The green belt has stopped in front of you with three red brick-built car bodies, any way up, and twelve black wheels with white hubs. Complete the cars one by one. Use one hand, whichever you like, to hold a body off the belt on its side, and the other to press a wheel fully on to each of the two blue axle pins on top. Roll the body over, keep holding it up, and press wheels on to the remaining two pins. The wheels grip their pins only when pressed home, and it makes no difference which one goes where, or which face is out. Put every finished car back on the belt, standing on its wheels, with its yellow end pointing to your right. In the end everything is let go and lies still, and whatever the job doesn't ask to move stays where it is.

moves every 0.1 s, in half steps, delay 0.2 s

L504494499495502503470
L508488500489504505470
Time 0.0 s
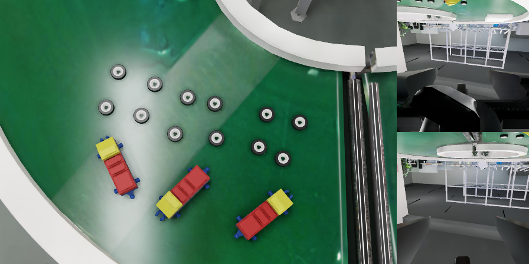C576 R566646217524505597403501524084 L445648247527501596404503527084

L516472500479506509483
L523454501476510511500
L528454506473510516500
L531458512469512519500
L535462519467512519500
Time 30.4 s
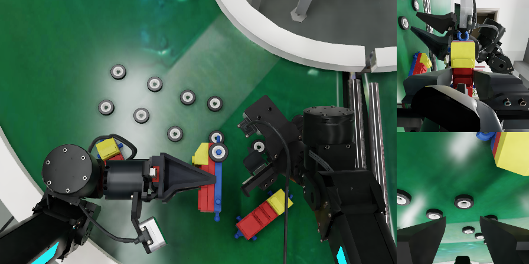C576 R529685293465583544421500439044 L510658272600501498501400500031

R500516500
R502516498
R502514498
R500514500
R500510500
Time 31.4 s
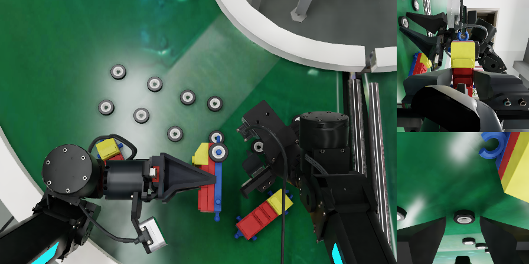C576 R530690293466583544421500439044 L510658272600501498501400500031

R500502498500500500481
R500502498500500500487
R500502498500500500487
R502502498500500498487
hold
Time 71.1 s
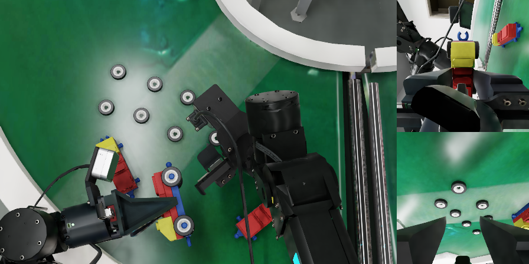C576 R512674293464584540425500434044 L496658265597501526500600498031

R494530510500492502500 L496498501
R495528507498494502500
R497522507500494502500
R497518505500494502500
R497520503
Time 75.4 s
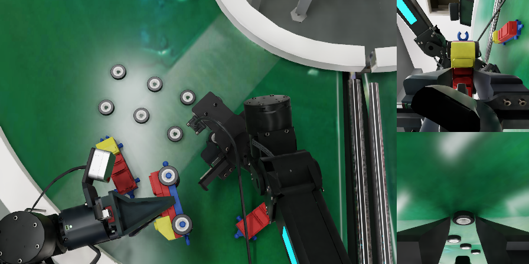C576 R511691297460583539430500429030 L495658265596500528500600499031

R502500498500500498487
R502500498500500498487
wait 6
R500484498
R500466498
R494430499500502500490
R489400505502504502490
R481382498502506502490
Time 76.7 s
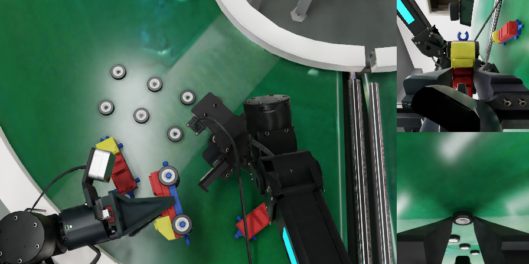C576 R511688296461584538430500429027 L495658265596500528500600499031

R477382489498510502490
R469388472496514501490
R465392461496518501490
R457410444498524500490
R453422435498530502490
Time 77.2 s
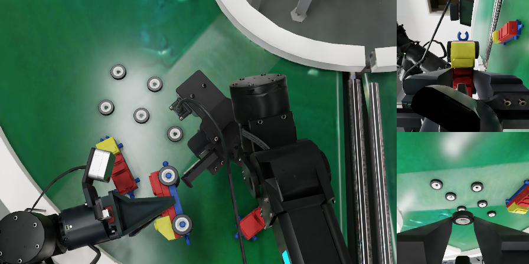C576 R507665294463584541426501432027 L495658265596500528500600499031

R461448443501528504490
R473468459503524503490
R484480475505520503490
R488482484505516505490
R487482488505512505490
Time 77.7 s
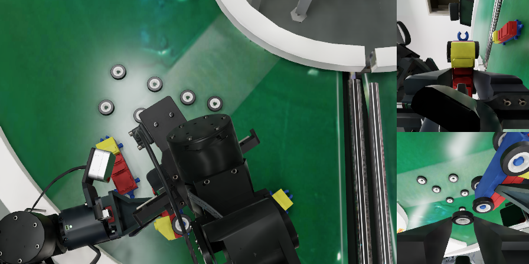C576 R497650279472585545415500447027 L495658265596500528500600499031

R488484492505512505490
R488488492505510505490
R489486494505508505490
R491486498507508505490
R492492502507506505490
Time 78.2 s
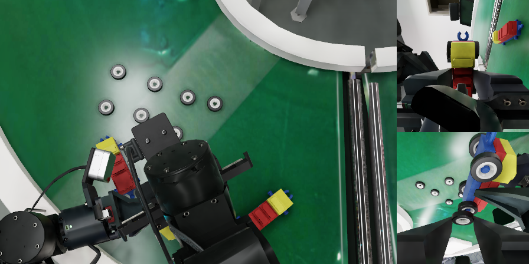C576 R495649275475584547412500453027 L495658265596500528500600499031

R492498508505506503490
R492498510505504503490
R494494510505504503490
R497494507
R497494507
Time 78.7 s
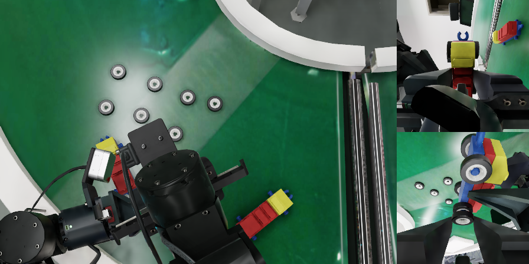C576 R493650274476584549410500456027 L495658265596500528500600499031

R497494507
R495490507
R495490507
R497490507
R497490507
R497492507
R497492507
R497492507
R497492507
R497492507
R497492507
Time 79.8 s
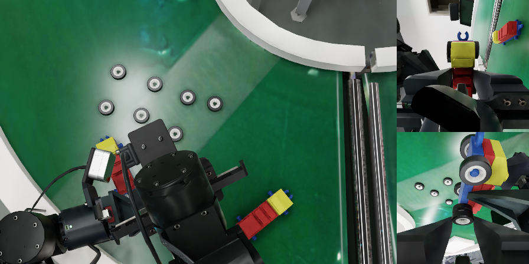C576 R493650274476583549410500456027 L495658265596500528500600499031

R499494504
R498496502
hold
hold
R500504500
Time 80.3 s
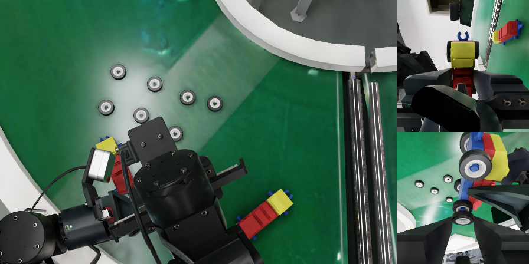C576 R493649275475583551410499457027 L495658265596500528500600499031

R502510500
R502512500
R502510500
R500508502
R502512500
R502516500
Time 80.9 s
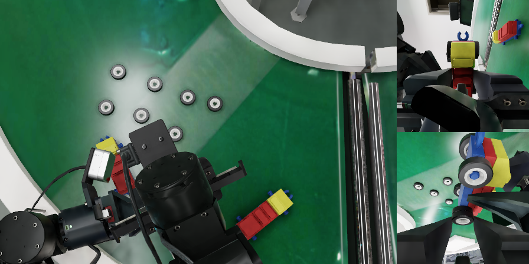C576 R493651274475583551410499457027 L495658265596500529500600499031

R502518498 L502496500
R503516497 L502494500
R503514497 L503492497
R503512495 L503492497506504499490
R503512495 L503492497506504499490
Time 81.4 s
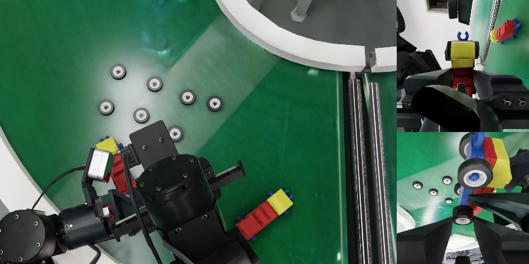C576 R493653275475581552410499457027 L495659266596502530499600497031

R505512495 L503492497506504499490
R503510495 L503490497
R503510495 L503490497506502499490
R503510495 L503490497506502499490
R503510497 L502490498506502499490
R503510495 L503490497506502499490
R503508495 L503490497506502499490
R503510495 L503490497506502499490
R503510495 L503490497506502499490
R503510495 L503490497506502499490
R503508497 L502490498
R503500497 L502490498
R503492497 L502490498
R503488497 L502494498
R503488497
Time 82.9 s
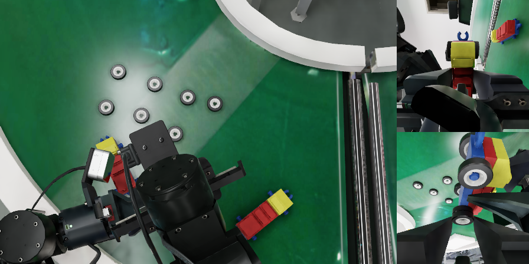C576 R493652275475582552410499457027 L495658266596501529500600499031

R502490500 L500504500
R500492502 L500508502
R500494502 L500510502
R500496502 L500510502
R500496502 L498508502
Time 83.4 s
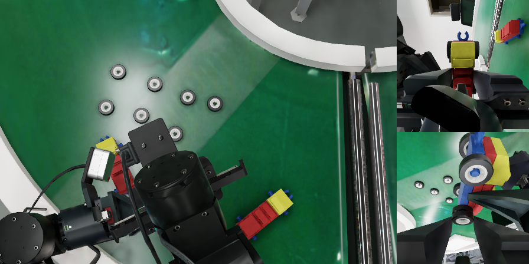C576 R493650274475583551410499457027 L495656265596499528500600502031

R501496504 L498510502
R501496504 L498510502
R500496502 L498510502
L498510502
L498510502
L498510502
L498510502
L498508502
L498506502
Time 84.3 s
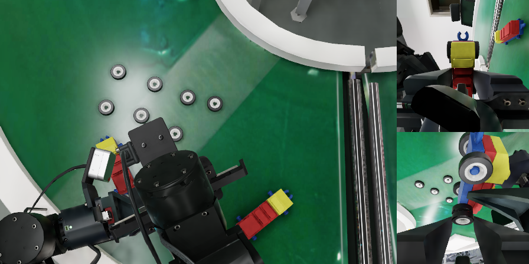C576 R493650274475583551410499457027 L495657265596499528500600502031

L498504502
hold
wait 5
R502506500
R502510498
R502512498
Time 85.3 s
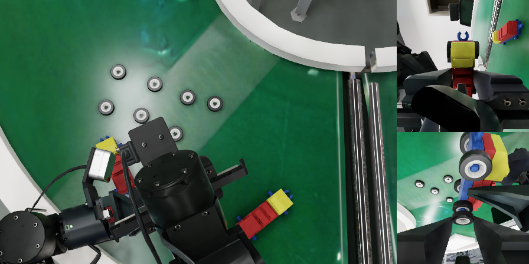C576 R493649275475583551410499457027 L495658265596500528500600500031

R500508500
R500506500
R500510500
R502512498 L500496498
R502516498 L502496498
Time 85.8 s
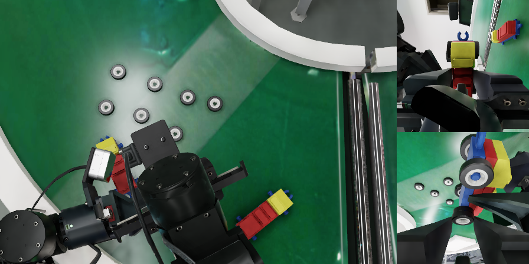C576 R493652275475582551410499457027 L495658266596501529499600499031

R501514496 L502494498
R501512496 L501494496
R503512495 L501492496
R503512495 L501492496
R503510495 L501492496
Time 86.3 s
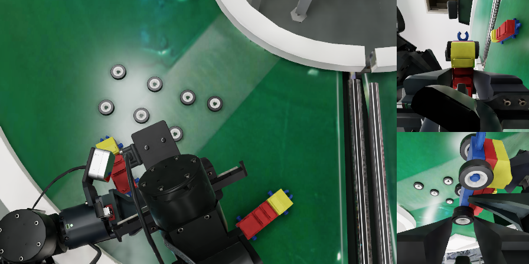C576 R493653275475581552410499457027 L495659266596502529499600498031

R503512495 L501492496
R503512495 L501492496
R503510493 L501492496
R503510493 L501492496
R503512495 L503492495
R503514495 L501494496
R503514495 L501496496
R503514495 L503496495
R503514495 L503496497
R503514495 L502496498
R503514495 L502494498
R503514495 L503494497
R503512495 L503496497
R503512495 L502496498
R503502495 L502494498
R503494495 L503494497
R501488496 L502494498
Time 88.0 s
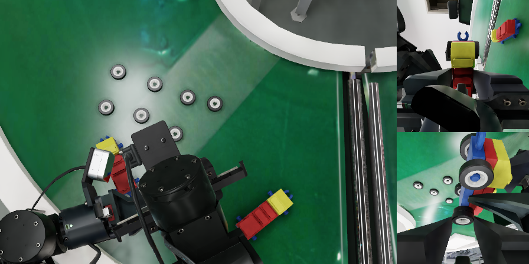C576 R493652275474581552410499457027 L495659266596501529499600498031

R502482500
R500484500
R498486500
R498490502 L500506502
R498492502 L501506504
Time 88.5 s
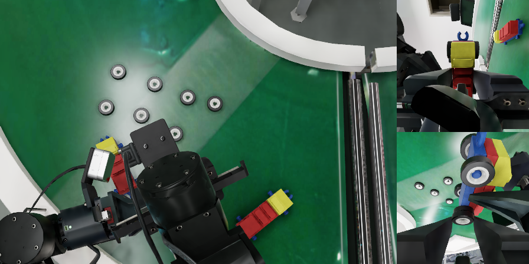C576 R493650274475583550410499457027 L495657265596499528500600501031

R497492503 L500506502
R497490505 L500506502
R497490503 L500506502
R497490503 L498506502
R497490503 L498506502
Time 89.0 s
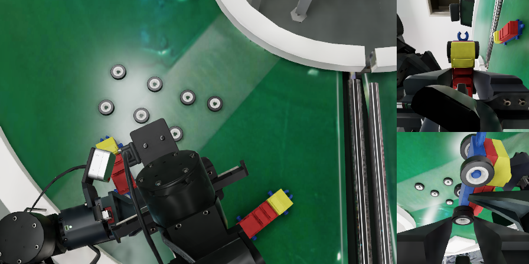C576 R493651274476583550410499457027 L495657265596500528500600501031

R497490503 L498504502
R497490503 L498504502
R497490503 L498506502
R498490502 L498506502
R498490502 L498506502
R498494502 L500506502
R498494502 L498504502
R498494502 L498504502
R498494502 L500506502
R498494500 L500506502
R498494500 L498504502
R498494500 L498504502
R500496502 L498506502
R500494502 L498506502
R500494502 L498504502
R500496502 L500504502
R500500500 L500504502
R502504500 L498506502
R502504500 L498506502
R500504500
R500506500
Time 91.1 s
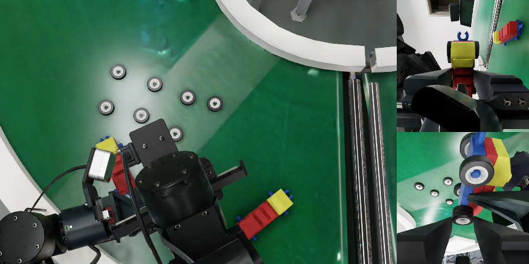C576 R493651274476583550410499457027 L495657265596500528500600500031

R502510500
R502510498
R502512498
R502512498 L500496500
R503510495 L500496500
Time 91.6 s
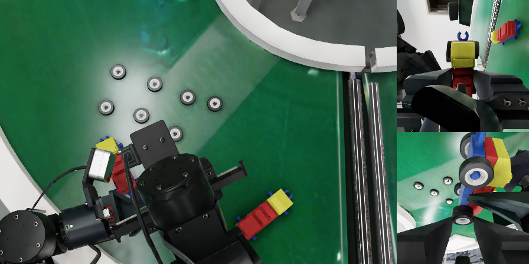C576 R493652275475582552410499457027 L495658265596501528499600499031

R503510495 L502494498
R503510495 L502494498
R503510495 L502496498
R503510495 L502496498
R503510495 L502494498
R503508495 L502494498
R503508495 L502494498
R503508495 L502494500
R503508495 L502494500
R503506495 L502494500
R503506495 L502492500
R503506495 L502492500
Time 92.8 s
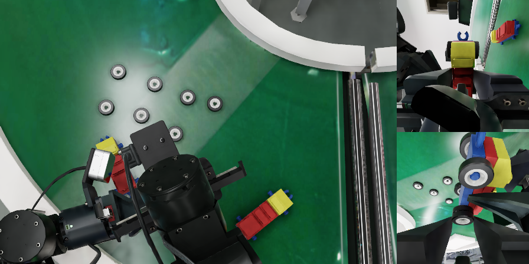C576 R493653275475581552410499457027 L495659266596501529499600498031

R503506495 L502494500
R503506495 L502494500
R503506495 L502492500
R503506495 L502492500
R503504497 L502492500
R503504497 L502492500
R502504498 L502492500
R502504498 L502494500
R502504498 L502494500
R502504498 L502494500
R502504498 L502494500
R502504498 L502494500
R502504498 L502494500
R502504498 L500494500
L500494500
L500494500
L500496500
L500496500
R500490500 L500494500
R500476500 L500494500
R518466500
R537460500 L498504502
R560462501 L497510503
R579462503 L495512505495496503490
R575462504507498503490 L497514505493498504490
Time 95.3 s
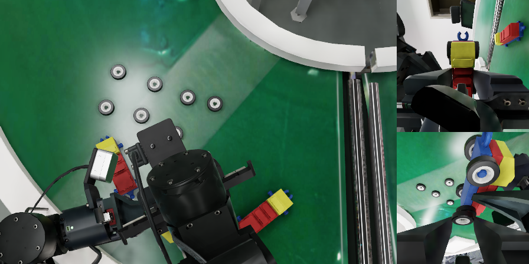C576 R497649273475584548410498457027 L496656264596499526501600502031

R538464506509496504490 L497518505490498502490
R537464502509496504490 L499522506484498503490
R548466496509496504490 L500522508480496504490
R565464496511498506490 L500524510477494505490
R565464496513498505490 L501528516467492509490
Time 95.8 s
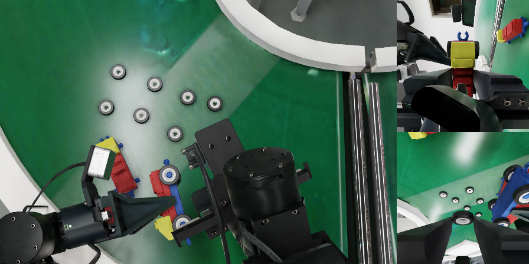C576 R513648272477585547409499458027 L496655266596498527501600504031

R556464496513496505490 L504532520457490511490
R541464499513496503490 L504538520450486515490
R527466502513496503490 L501544516446484516490
R507472505511496504490 L498544511447484518490
R498472509511498504490 L497546505447484518490
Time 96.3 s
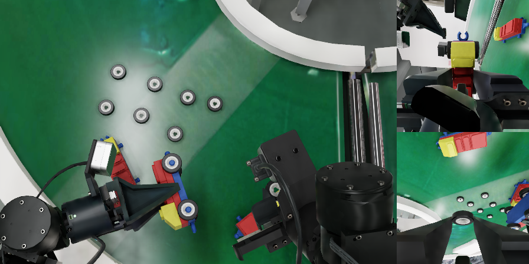C576 R529646269477585548409499458027 L497656270594509533496599484031

R492472510511498504490 L493546495447484520490
R492472510511498504490 L490546490447484522490
R492472510511498504490 L486544485447484522490
R492470512511498504490 L487546480448484524490
R492470512511498504490 L487548476448484526490
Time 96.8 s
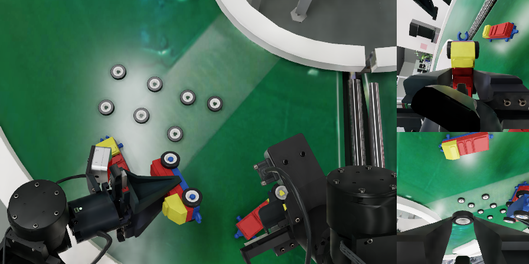C576 R530646268477585548409499458027 L496660271587532538488588454031

R490470512511498504490 L486548472450484525490
R492472510511498504490 L485550470451484527490
R492472510511498504490 L487548470451484529490
R492472512511498504490 L487546468453484531490
R492470512511498504490 L486546466454484533490
